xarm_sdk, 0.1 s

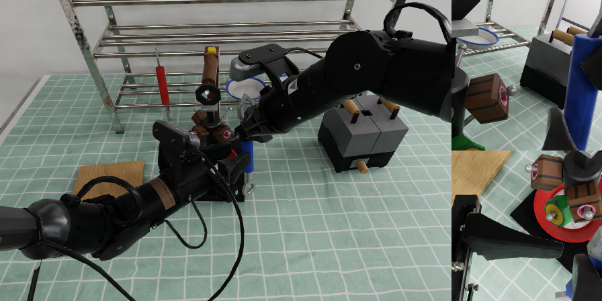R 346 -18 211, 39 46 -80, 64 -76 -12, 20. L 323 7 179, 64 -76 -12, -73 -65 21, 38. Camera 0 29 528, 69 -2 -72, -3 -100 -1
right.set_servo_cartesian([346.0, -18.1, 211.1, -171.5, -36.3, 35.2])
right.set_gripper_position(169)
left.set_servo_cartesian([322.8, 6.8, 178.9, 119.6, -76.0, 11.4])
left.set_gripper_position(323)

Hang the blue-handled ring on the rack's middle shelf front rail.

right.set_servo_cartesian([346.0, -18.1, 211.3, -171.5, -36.3, 35.3])
right.set_gripper_position(0)
left.set_servo_cartesian([331.9, -3.7, 177.7, 117.7, -75.8, 13.1])
left.set_gripper_position(321)
